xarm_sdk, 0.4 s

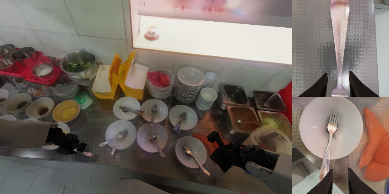R 398 -146 169, 20 28 -94, 82 -57 1, 21. L 220 518 18, 1 -15 -99, -99 -10 0, 30. Base. Head 21 53. Camera 132 78 834, 56 21 -80, 36 -93 1
right.set_servo_cartesian([397.9, -145.7, 169.5, 179.5, -20.0, 55.1])
right.set_gripper_position(202)
left.set_servo_cartesian([220.0, 518.2, 18.0, 179.8, -8.4, -84.2])
left.set_gripper_position(288)
base.move(0.0, 0.0, 0.0)
head.move(20.7, 53.4)

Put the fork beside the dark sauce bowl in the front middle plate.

right.set_servo_cartesian([398.0, -145.6, 169.4, 179.5, -19.9, 55.1])
right.set_gripper_position(214)
left.set_servo_cartesian([219.6, 516.4, 16.1, 179.8, -8.5, -84.3])
left.set_gripper_position(297)
